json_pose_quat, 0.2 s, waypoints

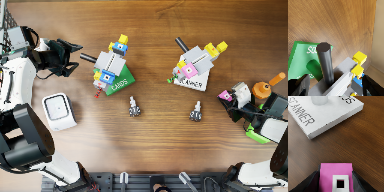R 304 -270 23, 67 48 -57, 59 -81 1, 40. L 423 274 146, 49 -54 -69, 65 -31 70, 61. Camera 30 32 906, 30 1 -95, 0 -100 -1
{"right": {"position": [0.304, -0.270, 0.023], "rotation": [0.142, -0.841, -0.277, -0.443], "gripper": 0.040}, "left": {"position": [0.423, 0.274, 0.146], "rotation": [0.387, 0.803, 0.445, 0.089], "gripper": 0.061}}

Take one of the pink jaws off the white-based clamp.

{"right": {"rotation": [0.142, -0.840, -0.278, -0.443], "gripper": 0.029}, "left": {"position": [0.419, 0.278, 0.130], "rotation": [0.396, 0.795, 0.453, 0.076], "gripper": 0.062}}
